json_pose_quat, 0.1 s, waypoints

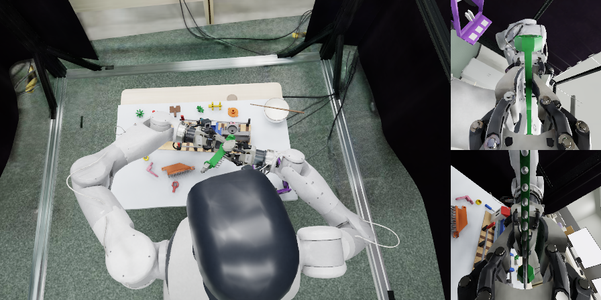R 352 3 270, 26 96 6, 57 -20 80, 27. L 389 -4 241, -28 -96 -7, 57 -22 79, 8. Camera 9 16 1235, 33 -2 -94, -5 -100 0
{"right": {"position": [0.352, 0.003, 0.270], "rotation": [0.140, -0.300, -0.615, -0.716], "gripper": 0.027}, "left": {"position": [0.389, -0.004, 0.241], "rotation": [0.610, 0.718, 0.134, -0.306], "gripper": 0.008}}

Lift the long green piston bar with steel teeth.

{"right": {"rotation": [0.140, -0.299, -0.616, -0.715], "gripper": 0.000}, "left": {"rotation": [0.605, 0.723, 0.133, -0.304], "gripper": 0.000}}
